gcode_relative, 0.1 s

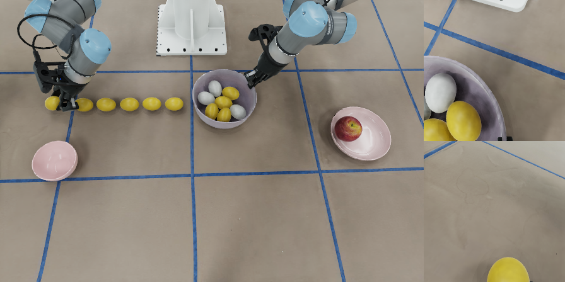R 344 -439 36, 4 -65 -76, -90 -36 25, 43. L 313 193 69, -11 -26 -96, -40 89 -19, 6. Camera 851 -3 802, -42 6 -91, 5 100 5

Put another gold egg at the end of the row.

T1 G91 G1 X0.2 Y0.0 Z0.4 A0.0 B0.0 C0.0 S3.0
T2 G91 G1 X0.0 Y0.0 Z0.0 A0.0 B0.0 C0.0 S0.0
